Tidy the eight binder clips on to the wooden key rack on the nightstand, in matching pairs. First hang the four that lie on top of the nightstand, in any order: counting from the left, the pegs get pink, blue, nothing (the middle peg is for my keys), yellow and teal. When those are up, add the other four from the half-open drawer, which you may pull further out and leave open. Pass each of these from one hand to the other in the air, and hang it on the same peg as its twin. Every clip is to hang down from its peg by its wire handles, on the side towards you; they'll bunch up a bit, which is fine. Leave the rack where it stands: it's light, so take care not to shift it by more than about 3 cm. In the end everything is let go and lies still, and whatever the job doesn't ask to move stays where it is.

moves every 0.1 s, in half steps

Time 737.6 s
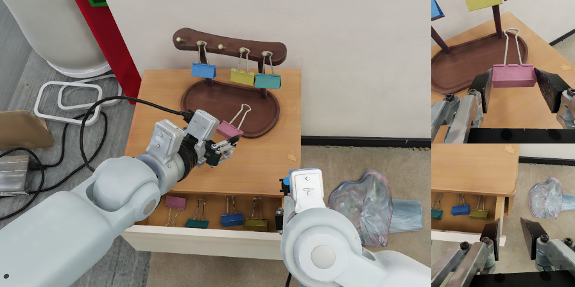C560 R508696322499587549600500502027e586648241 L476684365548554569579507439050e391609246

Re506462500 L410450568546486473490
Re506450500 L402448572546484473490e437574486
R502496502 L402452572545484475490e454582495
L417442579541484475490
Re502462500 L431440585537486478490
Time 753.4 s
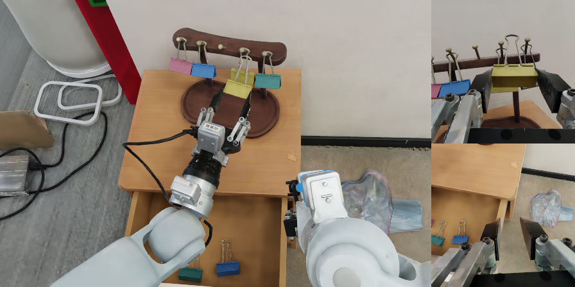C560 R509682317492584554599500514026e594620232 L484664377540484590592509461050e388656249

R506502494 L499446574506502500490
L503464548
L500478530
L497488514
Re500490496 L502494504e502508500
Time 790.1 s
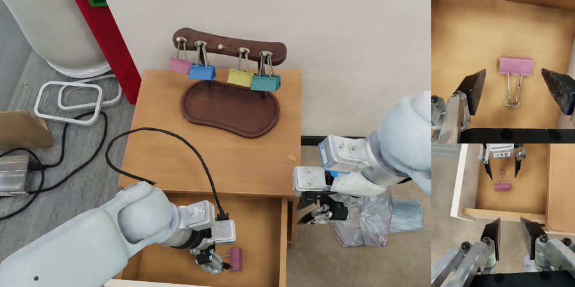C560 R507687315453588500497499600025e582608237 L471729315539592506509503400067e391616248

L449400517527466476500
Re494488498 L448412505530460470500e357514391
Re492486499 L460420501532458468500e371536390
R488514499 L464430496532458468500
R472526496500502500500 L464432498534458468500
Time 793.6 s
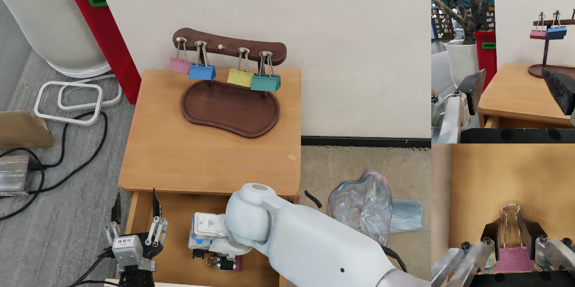C560 R461742311466594501503500600025e547633255 L433682332494494600600501507067e362648227

R500504502502500500475
R500502500500500500484
R500500500500500500486 Le493512490
R500482500500500504486 Le493516488
R500464500500500506486
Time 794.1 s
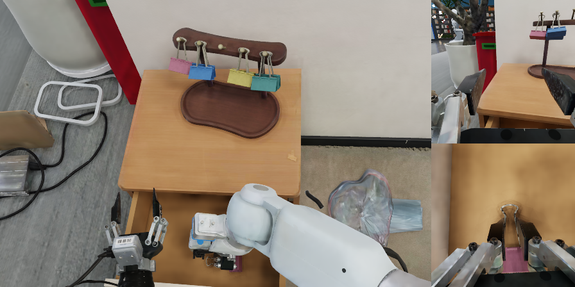C560 R462741311464593501503500600015e551633255 L433682332494494600600501506067e361650226

R502418504503510520490
R500382506506520534490
R511364515509536540490
R509364513509544544490
R510378527510552537490
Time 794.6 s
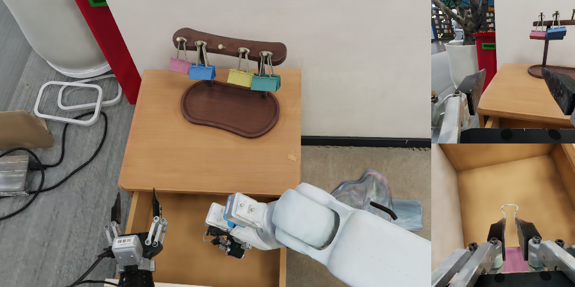C560 R465712318442578523533498594015e575629247 L433682332494494600600501506067e361650226

R515392543512558529490 Le495512490
R511406553511558521490 Le495514490
R516416561511560517490e515492489
R516426565513562513490e490482505
R520432567515564509490
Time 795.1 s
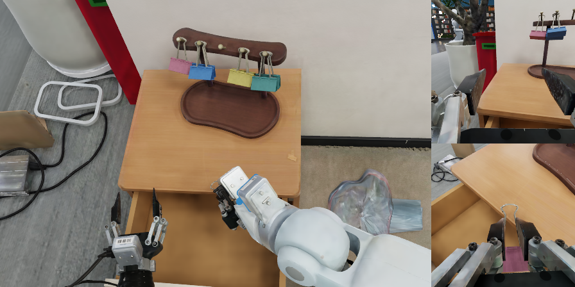C560 R471691335455564562580498560016e582631243 L433682332494494600600501506067e361653226

R514440563512562507490 L520500501
R512446563510562507490 L542502501
R512456561508558505490 L586504501e549546549
R514462557508552503490 L612506501e572566560
R511474541506536504490 L630510500
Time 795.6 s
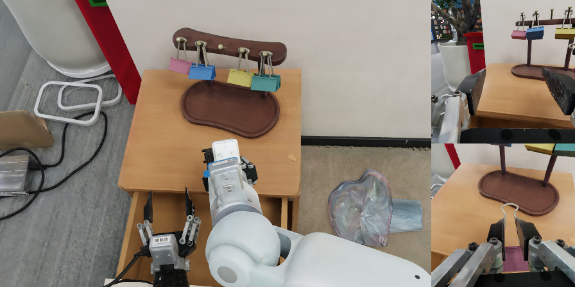C560 R475680350490556582599499513016e567631251 L451683332494494600600501506067e372661235

R508484526504524504490 L629510504
R507492514502512502490 L617508505e591574540
R498496504e494512502 L600506504502500498500e581582519
Re500512502 L562512502
L538508502
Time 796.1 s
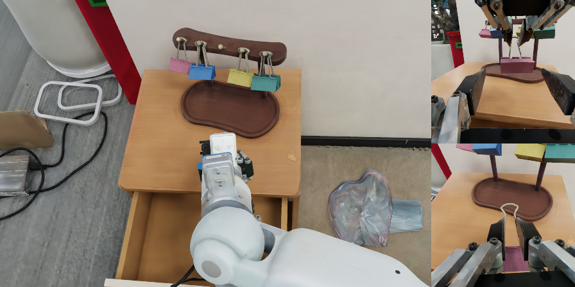C560 R476678352495555583600500506016e562633252 L475684332495493600600500505067e391675244

L514502503e513530491
L504502502e503526488
L496506502
hold
hold
L499500518
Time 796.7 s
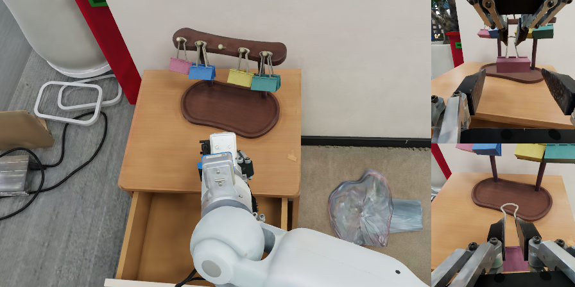C560 R476678352495555583600500506016e562633252 L477685333494493600600500506067e394679243

L498500532
L497496548500498502500e509524491
L496496556e515532489
L493502545
L492500531
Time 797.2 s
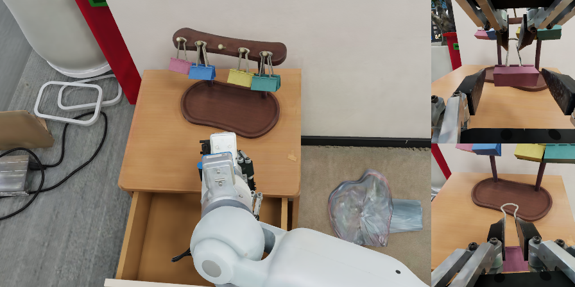C560 R476678352495555583600500506016e562633252 L477684343494493600600501506067e395682242

L501500512500498500469e511520491
L500498506500498500469e509526487
L500504500498498498477
L498504500500500498487
L498504500500500500487
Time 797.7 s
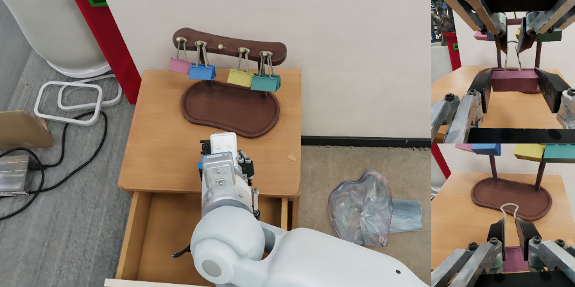C560 R476678352496555583600500506016e562633252 L477683344493493600600500507050e397685241

L498504500500500500487
L498504500
L498504500
L498504500
L498504500
L498504500
L498504500
L498504500
L498504500
L498504500
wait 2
R500500500500500500514
R500498500500500500511
R502488494500500500509
R501478488 L504490500e507522488
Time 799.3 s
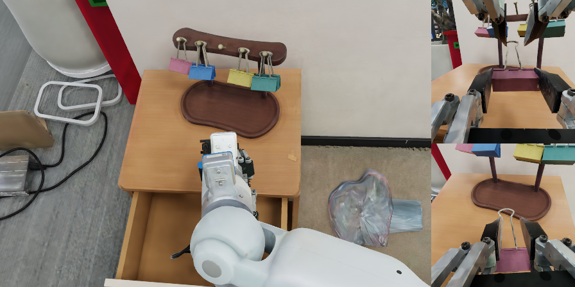C560 R476677352496555583600500505025e564632251 L476685344493493600600501507050e396686240

R534468472 L504490500e509526485
R570464459 L504498498
R601478447498500498506 L493488514502506500490
R602492435498498498506 L484478531506512500490
R582520411500496498521e600528441 L454462567510520501490e439476480
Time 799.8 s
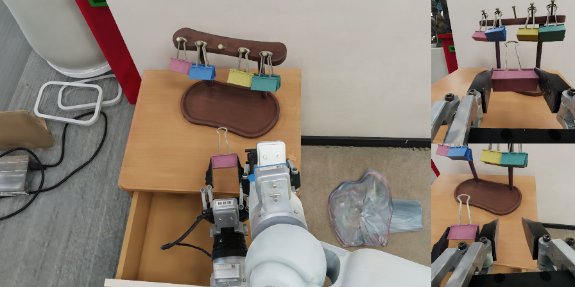C560 R497671341497555584600499504032e582630243 L475683349501491600600501500050e392686238

R561538392500498500519e587538444 L442454590514530503490e426466475
R531556388496496500533 L417450606516530503490
R522552400498496500524 L419452605516530503490
R514540429498496500515 L421446607516530503490
R507532449 L419448607516530505490
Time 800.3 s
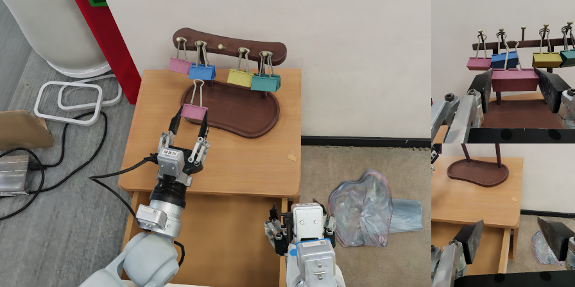C560 R506680320495555584600500505067e596636233 L460673373532479592595505468050e380677235

R503516478 L429444609514524505490e520482529
R501512490 L439444610510518503490e547486545
R502508496e498478500 L472444592508510499490
R500506496e498474500 L481446577506502500490
L501462548
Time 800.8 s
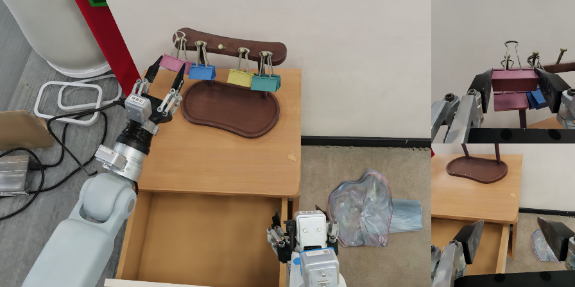C560 R506681318495555583600500505067e597634232 L453661395544474586590510457050e389673244

R498504498 L502472530
R496506498 L501486514
R498506498 L504490504
R498504498 L502492500
R498504498 L504492500
R498504498 L504492500
R498506498 L504492500
R498504498 L504492498
R498504498 L504492498
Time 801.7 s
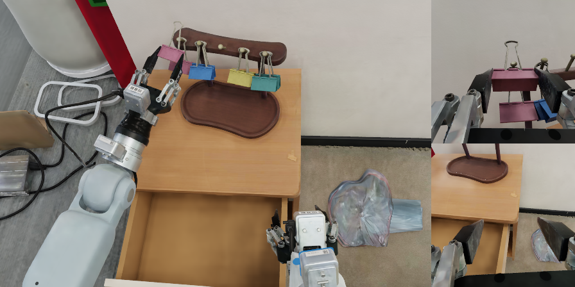C560 R506681318495555583600500506067e597634232 L453659397544474586590510457050e391671246

R498504498 L504494498
L502496500
L502494500
L502496500
L502496500
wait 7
L500506506494498502490
L503510512490498507490
L507514514494500504490
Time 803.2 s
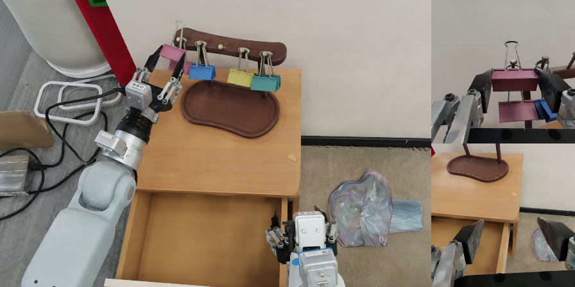C560 R506681318495555583600500506067e597634232 L453660398544478587590510457050e392670247

L505522516
L498536504
L490538493
L485538485
L489534481
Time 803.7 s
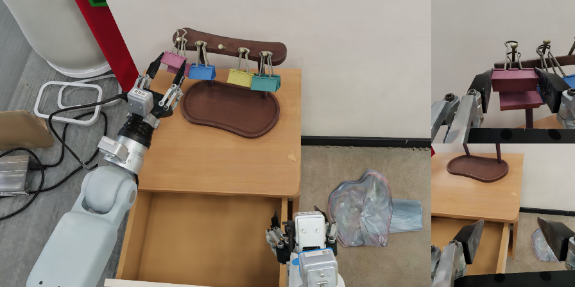C560 R506681318495555583600500506067e597634232 L452666399544478587590510457050e393672247

L493526484
L497520488
L500512494
L500508496
L500506498
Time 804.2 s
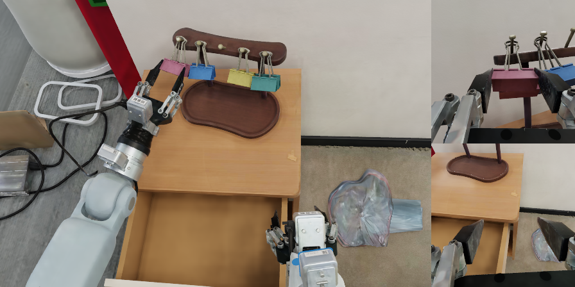C560 R506681318495555583600500506067e597634232 L451669396544478587590510457050e391673245

L500506498
L500506500
L500506500
L500506500
L500506498
L500506498
L500504500
L500504500
L500504500
L500504500
L500504500
L500504500
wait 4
L500502500500500500519
L498502498500500500519
L493500488500500500515
L488498477500500500505
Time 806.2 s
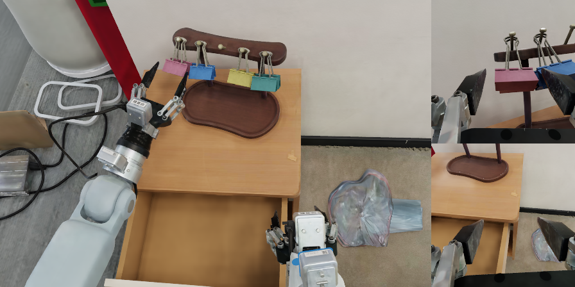C560 R506681317495555583600500506067e597634232 L451670396544479587590510457066e390674244

L479496449
L475494425
L486490405
L503482394
L517480397
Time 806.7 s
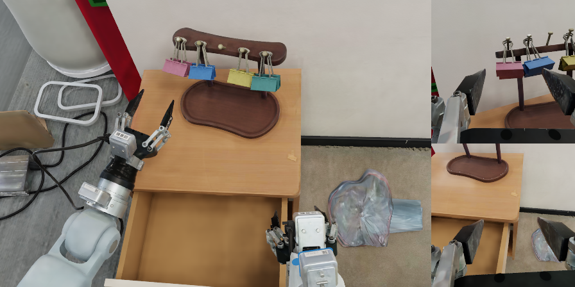C560 R506681317495555583600500506067e597634232 L444669378543479588590511459067e373673231

L516480407e452506441
L516484435e471510458
L509486457
L505488480
L501492492
